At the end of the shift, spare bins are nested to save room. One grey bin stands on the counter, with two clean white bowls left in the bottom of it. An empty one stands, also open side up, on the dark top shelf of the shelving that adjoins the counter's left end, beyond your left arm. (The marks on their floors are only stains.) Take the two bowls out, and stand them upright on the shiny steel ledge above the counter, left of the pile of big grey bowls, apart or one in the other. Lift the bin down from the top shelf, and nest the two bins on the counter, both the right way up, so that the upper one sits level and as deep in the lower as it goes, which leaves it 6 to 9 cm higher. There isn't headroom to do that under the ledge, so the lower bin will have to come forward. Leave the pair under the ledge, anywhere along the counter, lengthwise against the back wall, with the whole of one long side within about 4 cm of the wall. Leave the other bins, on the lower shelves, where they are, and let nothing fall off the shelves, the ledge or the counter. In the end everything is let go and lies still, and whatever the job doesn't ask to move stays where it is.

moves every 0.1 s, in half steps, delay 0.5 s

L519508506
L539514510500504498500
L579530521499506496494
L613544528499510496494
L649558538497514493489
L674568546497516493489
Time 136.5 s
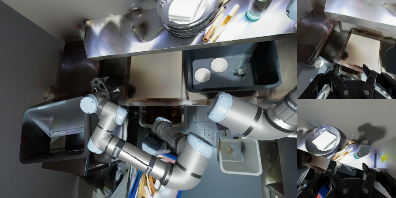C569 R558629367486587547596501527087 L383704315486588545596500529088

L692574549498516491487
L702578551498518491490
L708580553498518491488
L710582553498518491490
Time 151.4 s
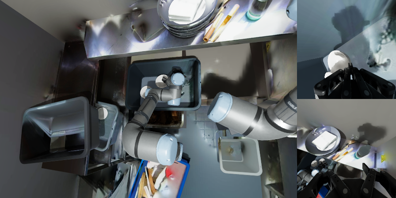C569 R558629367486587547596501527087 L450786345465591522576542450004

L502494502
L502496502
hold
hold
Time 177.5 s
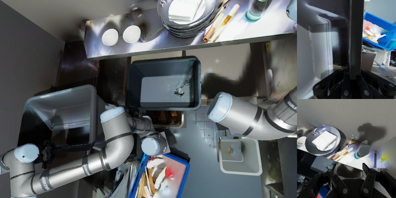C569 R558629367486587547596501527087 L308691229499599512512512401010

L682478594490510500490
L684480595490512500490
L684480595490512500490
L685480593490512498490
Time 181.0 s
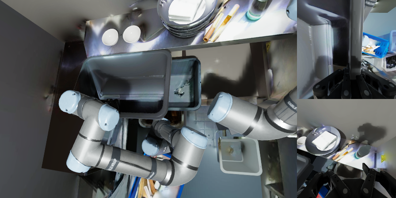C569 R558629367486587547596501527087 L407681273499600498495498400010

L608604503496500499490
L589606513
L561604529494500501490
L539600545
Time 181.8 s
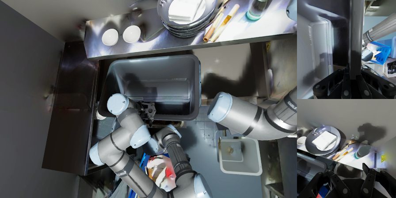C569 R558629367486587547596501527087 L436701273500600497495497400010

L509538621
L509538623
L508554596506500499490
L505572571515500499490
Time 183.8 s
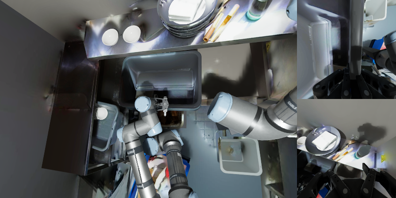C569 R558629367486587547596501527087 L441748297500599517495517402010

L502504502
hold
hold
hold
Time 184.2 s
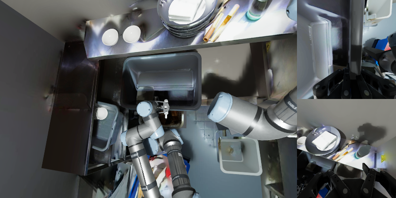C569 R558629367486587547596501527087 L441754296501598521495521402010

hold
hold
L499500514
L500500529
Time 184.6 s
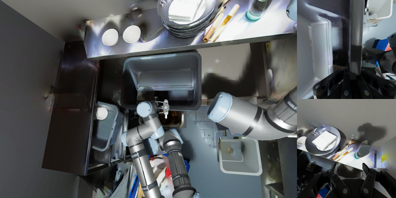C569 R558629367486587547596501527087 L441755296501598522496522403010

L503500554
L504498575
L504498597
L504498613
L504498624
L505500630498500502490
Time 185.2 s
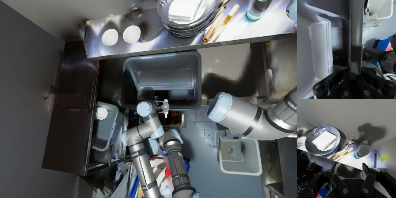C569 R558629367486587547596501527087 L442755298502598522496522403010

L506500634
L506500634
L506500636
L506500636
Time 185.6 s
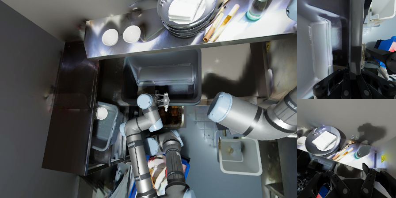C569 R558629367486587547596501527087 L442755308502598522496522403010

L506500636
L506500636
L505500628498500502490
L505500620
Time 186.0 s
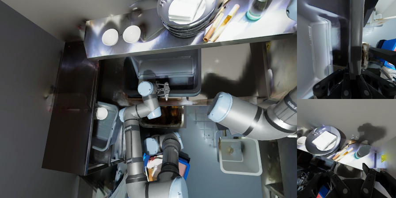C569 R558629367486587547596501527087 L443755324502598521496521402010

L505500601
L504500585
L502500558
L500500537
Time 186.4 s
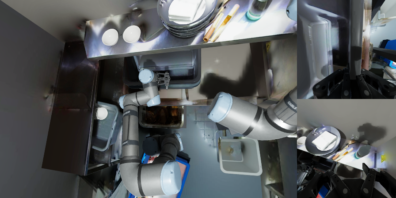C569 R558629367486587547596501527087 L444755340502598521496521402010

L500500520
L498500510
L499500506
hold
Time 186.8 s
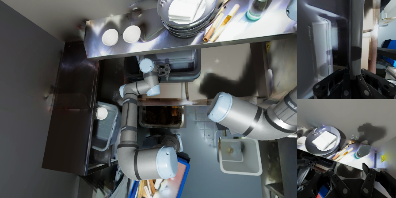C569 R558629367486587547596501527087 L445755353502598520496520402010

hold
hold
hold
L500500492
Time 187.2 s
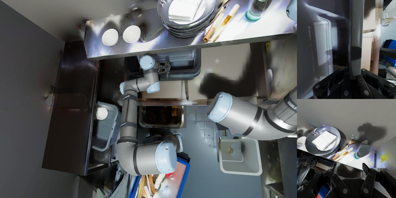C569 R558629367486587547596501527087 L445755356502598520496520402010

L499500485
L499500485
L499500487
L500498492500500500530
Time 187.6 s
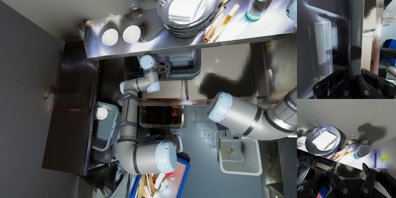C569 R558629367486587547596501527087 L445755356501598520496520402010

L499498494500498500530
L499498496500498500530
L499500496500498500530
L500482490498500500524
L499462484498500500510
L499426477
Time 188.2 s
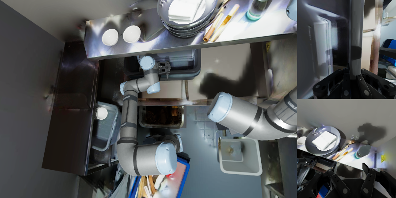C569 R558629367486587547596501527087 L445755355501598520495520402010

L498392473
L497372448
L496362423
L495372389
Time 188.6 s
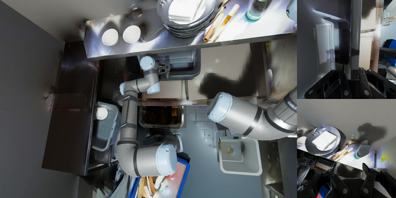C569 R558629367486587547596501527087 L444753355501598521496521402040

L494386364
L496410368
L497432383
L499458418
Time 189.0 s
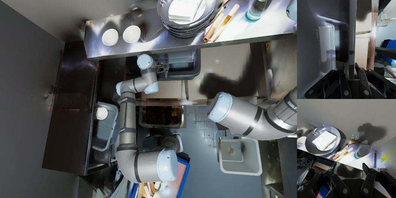C569 R558629367486587547596501527087 L444742351501598520496520402040

L501478449
L502490472
L501496486
L501500494
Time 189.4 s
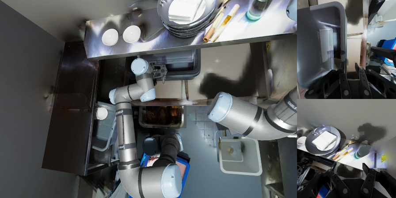C569 R558629367486587547596501527087 L443727337500598521496521402040

hold
hold
hold
hold
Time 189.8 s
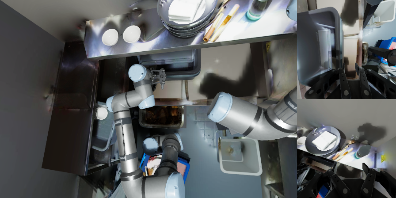C569 R558629367486587547596501527087 L443723329500598521496521402040

hold
hold
hold
hold
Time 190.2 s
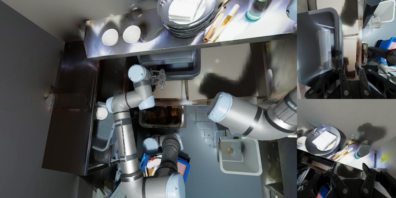C569 R558629367486587547596501527087 L443723329501598520496520402040

hold
hold
hold
hold
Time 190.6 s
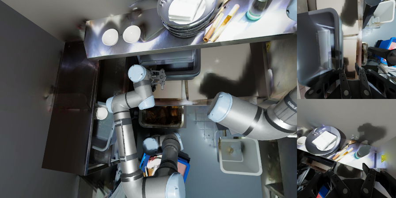C569 R558629367486587547596501527087 L443723329501598520496520402040

hold
hold
hold
hold
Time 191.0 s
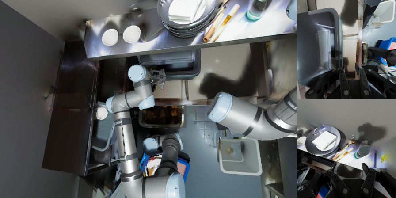C569 R558629367486587547596501527087 L443723329501598520496520402040

done
